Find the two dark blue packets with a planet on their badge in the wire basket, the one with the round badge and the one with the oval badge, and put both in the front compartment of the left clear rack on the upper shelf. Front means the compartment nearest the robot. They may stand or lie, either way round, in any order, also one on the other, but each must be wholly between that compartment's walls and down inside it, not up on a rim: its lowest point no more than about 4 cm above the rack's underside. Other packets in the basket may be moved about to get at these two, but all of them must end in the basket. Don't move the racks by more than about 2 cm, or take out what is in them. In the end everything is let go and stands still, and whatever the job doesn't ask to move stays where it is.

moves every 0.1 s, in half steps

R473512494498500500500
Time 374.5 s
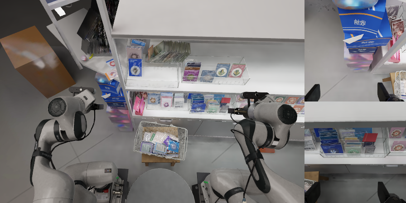C561 R622712356501588548600502496089e603663206 L419713364501588548600502495089e434664213

R445524488494502500500
R445522488
R429526483494502500492
R420528478494504502492
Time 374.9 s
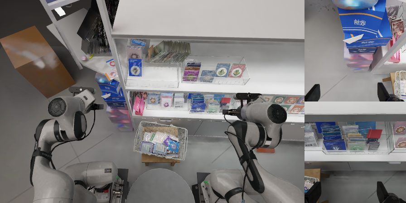C561 R615716355502589545600501495084e603663206 L419713364501588548600502495089e434664213

R408532472492504503494
R426524475494504502500
R426526473494504502495
R424528473494504504495
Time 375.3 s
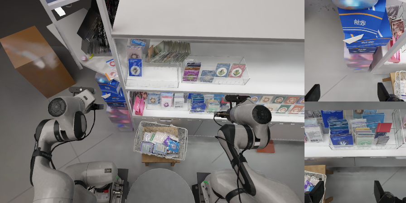C561 R604721353502591542600500494078e604664205 L419713364501588548600502495089e434664213

R412532470492504505500
R430524475494504502500
R428526473494504502500
R424528473492506503500
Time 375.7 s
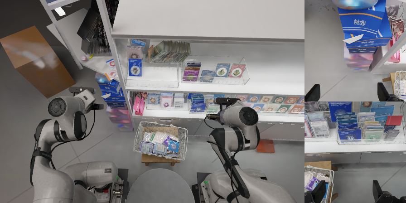C561 R594725351502592540600501493076e605664205 L419713364501588548600502495089e434664213

R414534470490506503500
R430528475492504503500
R428530477492504503491
R424532477490504503491
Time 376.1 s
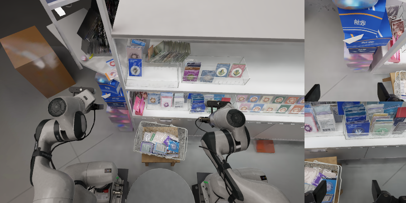C561 R584729348502593537600501492070e607664206 L419713364501588548600502495089e434664213

R412536476490506503494
R428530481490504501500
R425528483492504501495
R419526486492504503495
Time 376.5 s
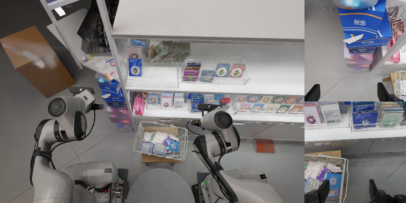C561 R574735344503594533599500490064e607661208 L419713364501588548600502495089e434664213

R405528487492504505500
R421522492492504505500
R419524492492504503500
R413526492492504503500
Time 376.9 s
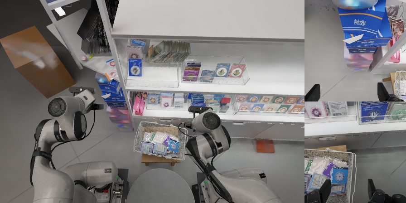C561 R564739342504595530599500489062e607657212 L419713364501588548600502495089e434664213

R401530489492504503500
R417524492492504505500
R415528490492504505490
R413530490490506505490
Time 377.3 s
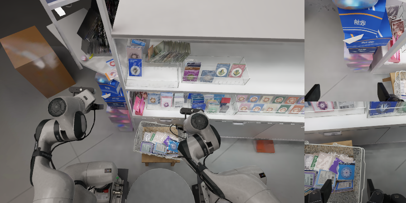C561 R554743340504596527599499487055e605652218 L419713364501588548600502495089e434664213

R403536487490506505493
R419528490492504505500
R415532490490504505495
R413538490488504505495
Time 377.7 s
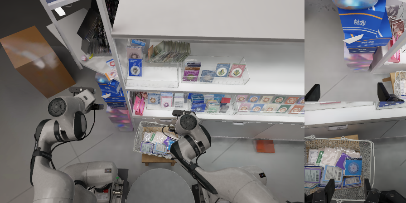C561 R544748338504597523599499486049e601647226 L419713364501588548600502495089e434664213

R403544489488506505500e449464576
R421536494490506505500e454472561
R424540497490506503495
R424544501488506505495
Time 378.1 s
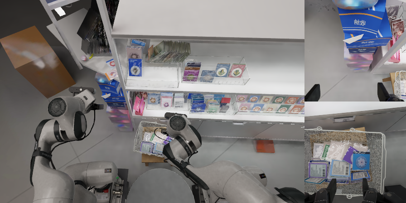C561 R534754335504598519599499485043e596643234 L419713364501588548600502495089e434664213

R416552500488504505500
R430542501488504505500
R432550505488504505489
R432558509488504505489
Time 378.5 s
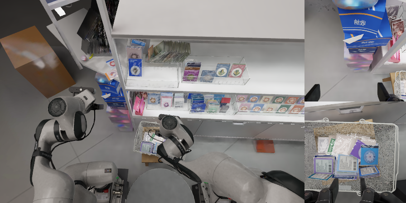C561 R525762334503599514599500484034e591640245 L419713364501588548600502495089e434664213

R429568511486502503492
R431576511484502503500
R433574513484502505500
R439566512484502507500
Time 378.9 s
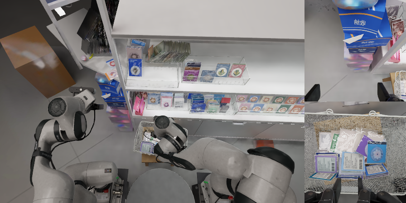C561 R518772335503600509599498484030e587638262 L419713364501588548600502495089e434664213

R445556512486502507500
R451544510488502507500
R456534507490502507500
R462526507492502505500
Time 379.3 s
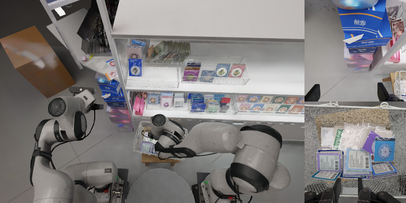C561 R513779335502600504599499485030e588639280 L419713364501588548600502495089e434664213

R470516506494502504500
R476512508
R481510511
R483512513500504502500
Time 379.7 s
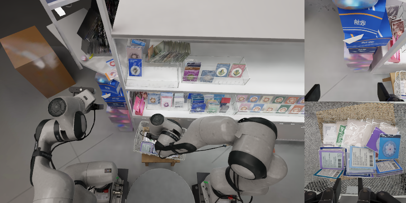C561 R511782335501600501599499485030e588640288 L419713364501588548600502495089e434664213

R483514513498504502500
R483514511
R483510509
R484504507
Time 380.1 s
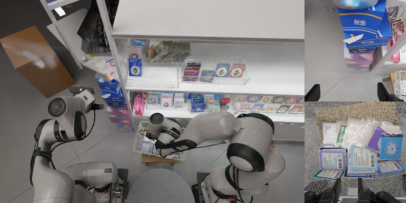C561 R510784335500600499599499484030e589641293 L419713364501588548600502495089e434664213

R486500507
R491496509
R493496509
R493496511
R493496509
R493496509
R493496509
R495496510
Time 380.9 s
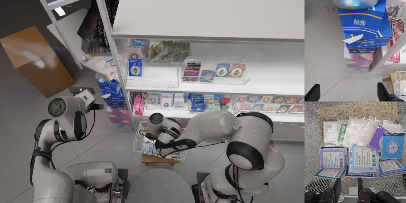C561 R509784335500600499599500484030e589642294 L419713364501588548600502495089e434664213

R495496510
R495496508
R496498506
R496498506
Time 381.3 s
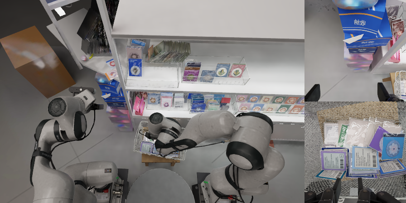C561 R509784336500600499599500483030e589642294 L419713364501588548600502495089e434664213

R496498504
R496498504
R496498504
R498498504
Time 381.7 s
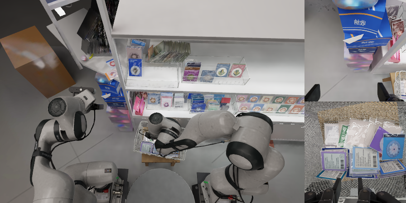C561 R508784336500600500599500483030e589642294 L419713364501588548600502495089e434664213

hold
hold
hold
R499526518507500491511
R500550534515500483511
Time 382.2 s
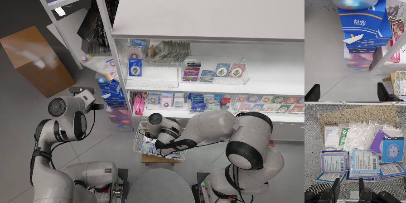C561 R509785338502600504599499483037e588643296 L419713364501588548600502495089e434664213

R498552528513500483508
R498566530511502479514
R501572538514502473514
R501572546516502473511
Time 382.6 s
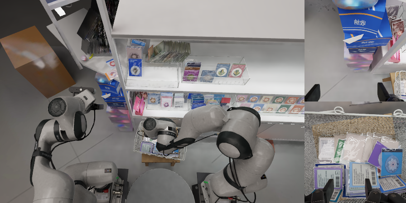C561 R509794343511599513598491483054e583648304 L419713364501588548600502495089e434664213

R497578548518502471523
R498582550520502469521
R497578548520502469517
R495584544516502473509
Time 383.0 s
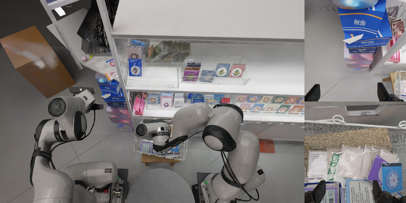C561 R509805350524594523596480481076e573657313 L419713364501588548600502495089e434664213

R493588541514502477500
R494576534511502481500
R496576528505502486500
R498570522501502488500
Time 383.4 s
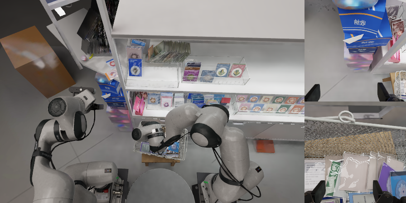C561 R508817354531591528594474480076e565667318 L419713364501588548600502495089e434664213

R499554518499502492500
R499548514499502492500
R499540510499502492500
R499534508500500494500
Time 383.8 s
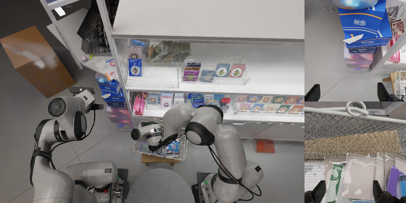C561 R508824356533590527594472479076e562673321 L419713364501588548600502495089e434664213

R500530504500500494500
R502524504
R502522504
R502516502
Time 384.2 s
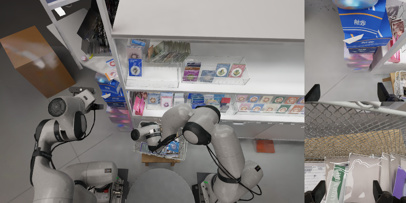C561 R508828357534590527594471479076e560677322 L419713364501588548600502495089e434664213

R502516502
R502516502
R502514502
R502510500
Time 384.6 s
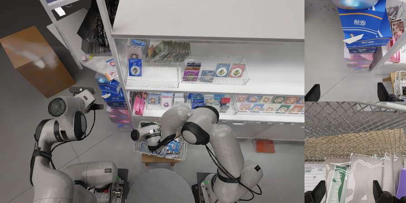C561 R508830357534590527593471479076e559678323 L419713364501588548600502495089e434664213

R502504500
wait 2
R504498498
R504500498
R504500498
R504500498
R504498498
R504498498
R504498498
R504498500
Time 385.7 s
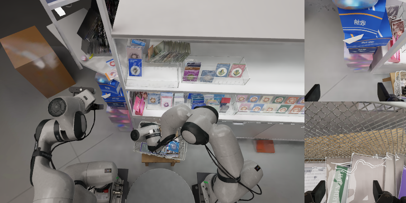C561 R507831357534590527593471479076e559679323 L419713364501588548600502495089e434664213

R504498500
hold
hold
hold
hold
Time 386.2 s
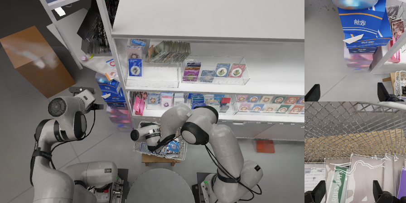C561 R508831358535590527593470479076e559679323 L419713364501588548600502495089e434664213

hold
hold
R502512496
R502524496
R502532496
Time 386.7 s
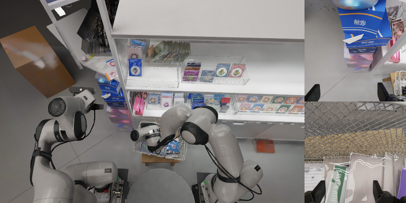C561 R508832357536589527593469479076e558680323 L419713364501588548600502495089e434664213

R500536498
R508522501499500492500
R514508503499500488500
R524488500496500478500
